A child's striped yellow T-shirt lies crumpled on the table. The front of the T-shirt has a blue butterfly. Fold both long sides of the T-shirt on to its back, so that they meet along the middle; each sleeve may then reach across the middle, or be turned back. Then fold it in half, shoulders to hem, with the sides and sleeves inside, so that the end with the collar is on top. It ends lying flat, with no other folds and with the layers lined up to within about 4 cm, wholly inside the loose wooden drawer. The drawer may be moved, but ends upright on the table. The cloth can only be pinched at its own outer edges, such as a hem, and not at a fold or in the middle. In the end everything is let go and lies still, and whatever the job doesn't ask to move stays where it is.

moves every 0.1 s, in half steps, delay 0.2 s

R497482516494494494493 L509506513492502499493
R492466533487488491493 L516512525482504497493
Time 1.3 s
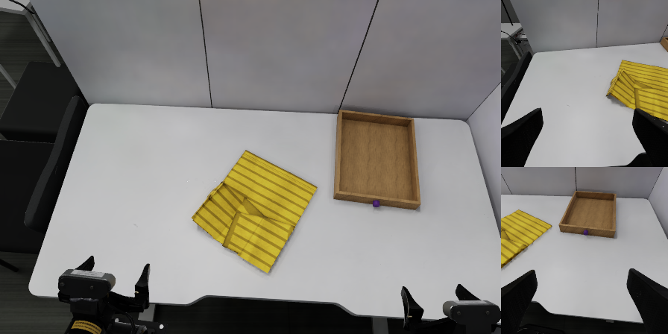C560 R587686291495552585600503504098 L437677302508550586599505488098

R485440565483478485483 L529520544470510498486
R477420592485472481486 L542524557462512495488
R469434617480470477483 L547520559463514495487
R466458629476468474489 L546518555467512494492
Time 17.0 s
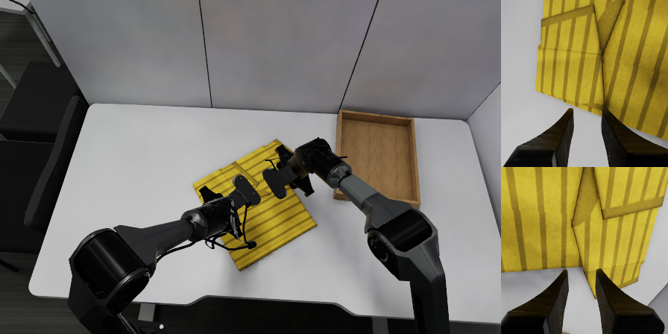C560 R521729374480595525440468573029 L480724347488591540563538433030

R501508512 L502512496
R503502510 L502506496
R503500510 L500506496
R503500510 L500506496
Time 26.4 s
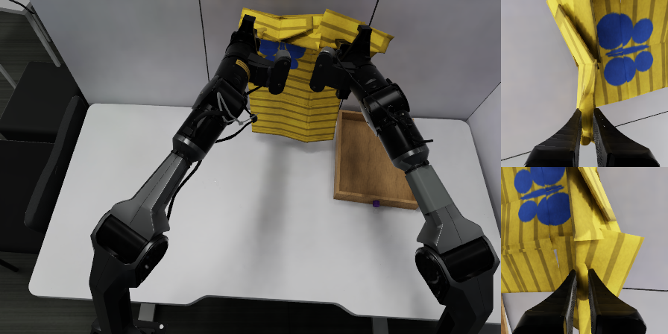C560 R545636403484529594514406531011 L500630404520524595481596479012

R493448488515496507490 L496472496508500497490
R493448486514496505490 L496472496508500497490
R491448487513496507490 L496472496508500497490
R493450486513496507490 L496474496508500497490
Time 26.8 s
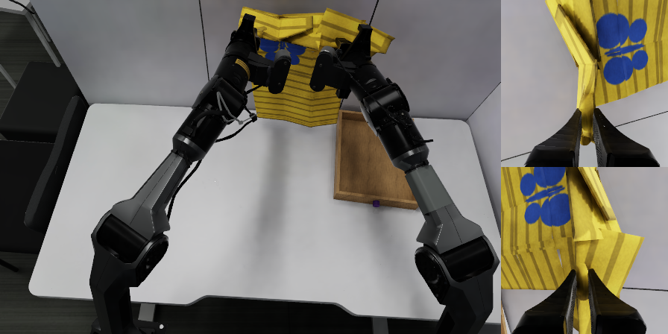C560 R545636403484528595514406531011 L500630404520524595481596479012

R493448486512496505490 L496472496508500497490
R493448486512496505490 L496474496508500497490
R493450486512496505490 L496474494508500497490
R493450486513498507490 L496474496506500498490
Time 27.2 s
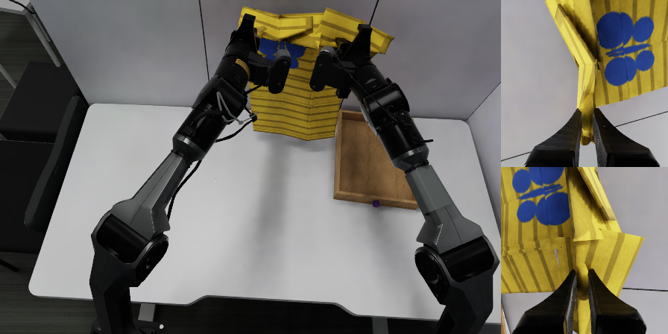C560 R544636403484528595514406531011 L500630404520524595481596480012

R493452486513498507490 L496474496506500498490
R493452486513498507490 L496474494506500498490
R495452486512498505490 L496476494506500498490
R493452486512496505490 L496476494506500498490
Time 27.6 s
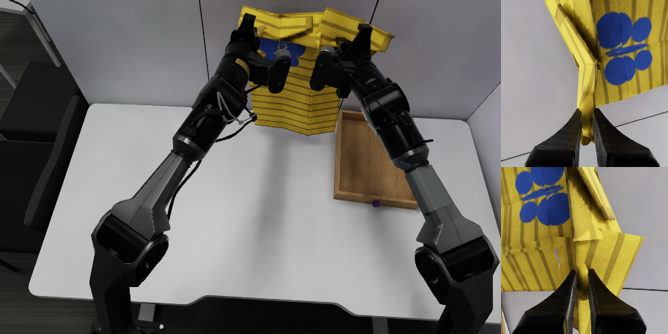C560 R545636403484528595514406530011 L500630405520524595481596480012

R493452486513496507490 L496476494506500496490
R493452486512496505490 L496476494506500496490
R493452486513496507490 L496476494506500496490
R493452486513496507490 L496476494506500498490
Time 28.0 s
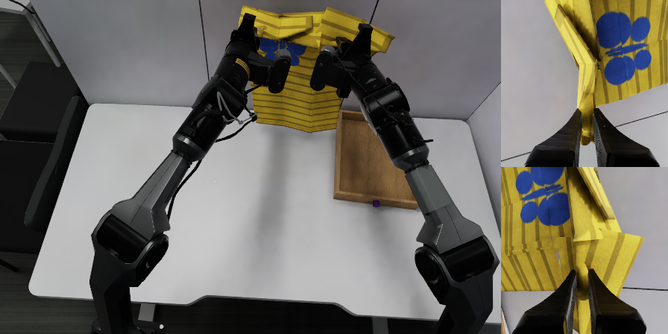C560 R545636403484528595514406530011 L500630405520524595481596480012

R493452486513496507490 L496476494506500498490
R491452487513496507490 L496478494506500498490
R491452487512496505490 L496478494506500498490
R495458486510498505490 L496478494506500498490
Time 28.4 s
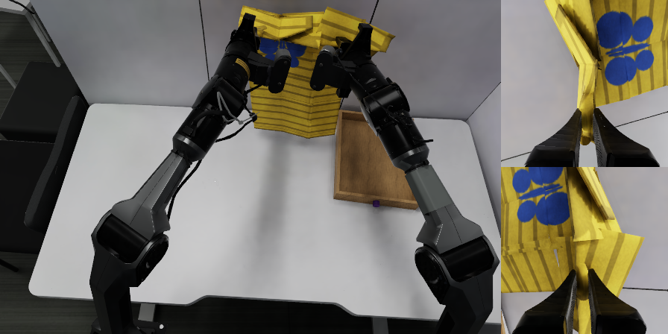C560 R545635403484527595514406529011 L500630405520523595481596480012

R495458486508498505490 L496478494
R495458486508498505490 L496478494
R495458486510498505490 L496478494
R495462486508498505490 L496478494
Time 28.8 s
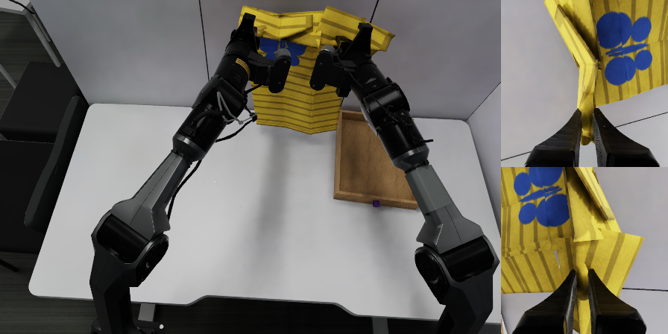C560 R545635403484527595515405529011 L500629405520523595482596480012

R495462486508498505490 L496478494
R495462486508498505490 L496478494
R495462486508498505490 L496478494
R495462486508498505490 L496478494
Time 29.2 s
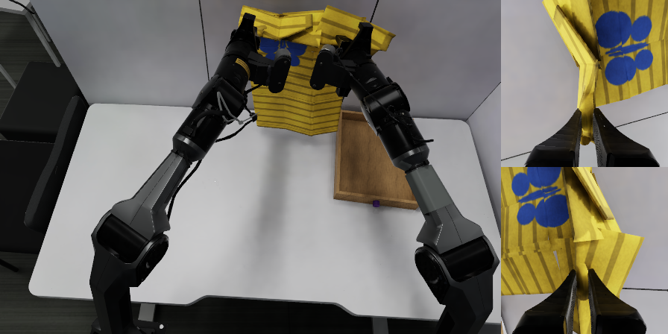C560 R545635403484527595515405529011 L500629405520523595482596480012

R495462486508498505490 L496480494
R495462486508498505490 L496480494
R497464488508498503490 L496480494
R497472492506498504490 L496482494
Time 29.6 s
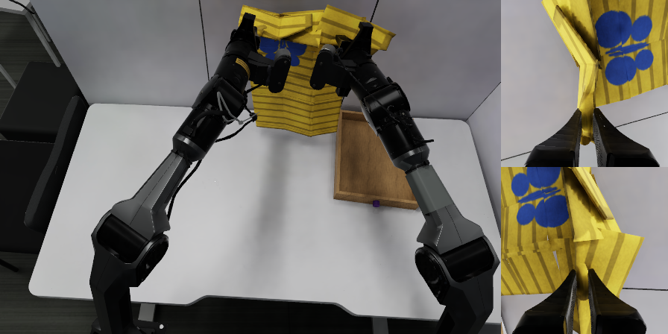C560 R544633403484526595516405529011 L500629405520523595482596481012

R500482496 L496482496
R500488498 L496484496
R500490498 L496484496
R500490498 L496484496
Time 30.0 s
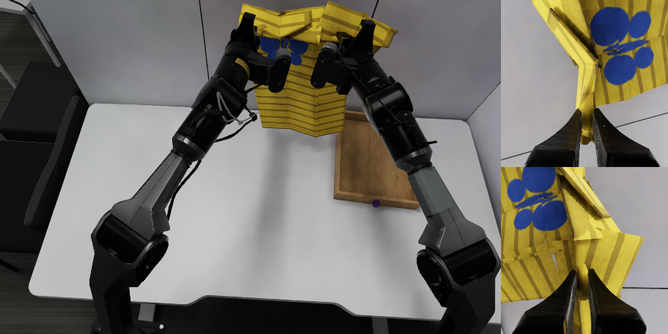C560 R544631402483524596516405527011 L500629404520523595482596481012

R500490498 L496484496
R500490498 L496484496
R500490498 L496484496
R500490498 L496484496
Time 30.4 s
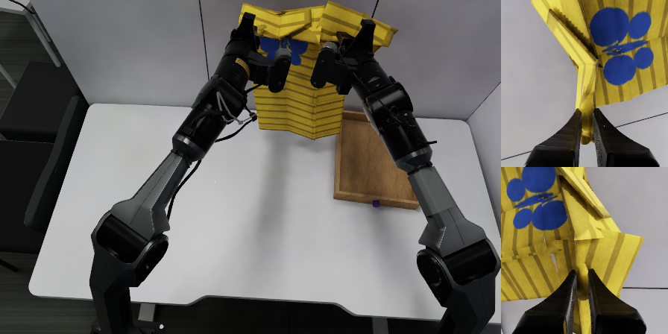C560 R544631402483524596516405527011 L500629404520523595482596481012

R500490498 L496484496
R500490498 L496488496
R500492500 L498492498
R500492500 L498494498
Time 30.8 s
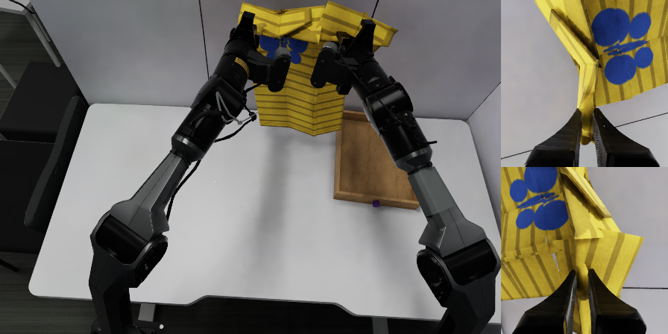C560 R544631402483524596517405527011 L500627404520521596482597482012

R500496500
hold
hold
hold
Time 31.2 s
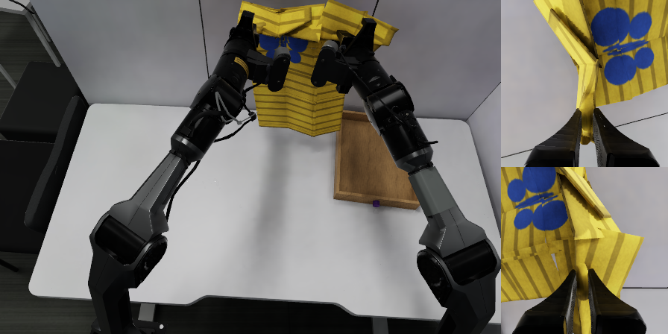C560 R544630402482523596517405526011 L500627404520521596482597482012

hold
hold
hold
hold
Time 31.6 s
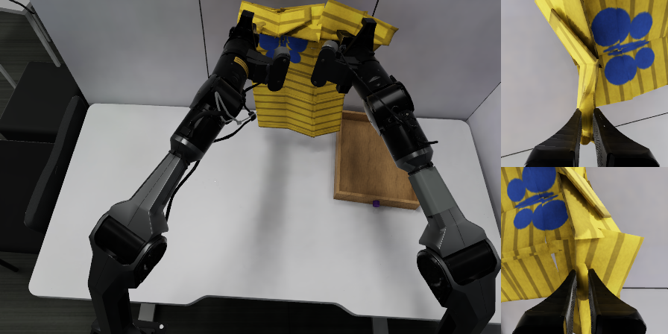C560 R544630402482523596517405526011 L500627404520521596482597483012

hold
hold
hold
hold
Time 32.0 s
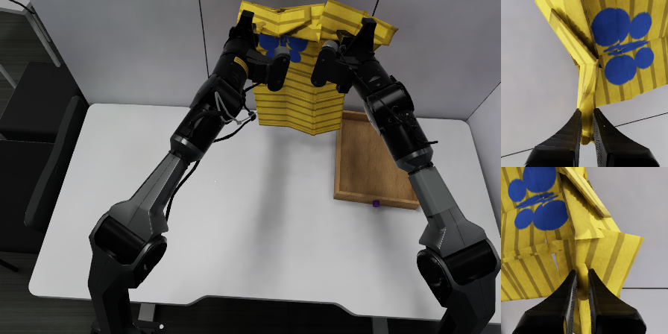C560 R544630402482523596517405526011 L500627404520521596482597483012

hold
hold
hold
hold
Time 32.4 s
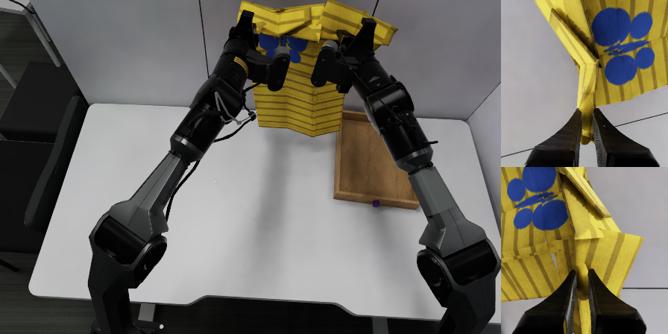C560 R544630402482523596517405526011 L500627404520521596482597483012

hold
hold
hold
hold
hold
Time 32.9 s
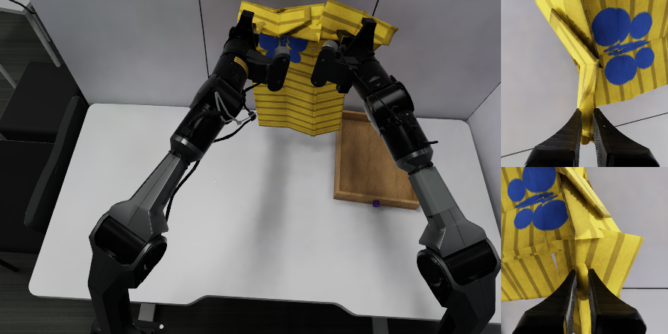C560 R544630402482523596517405526011 L500627404520521596482597483012

hold
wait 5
R476504502500498498490 L476506502492496499490
R452508504502498496490 L452512504486494495490
R449536494491494493490 L449540492475490494490
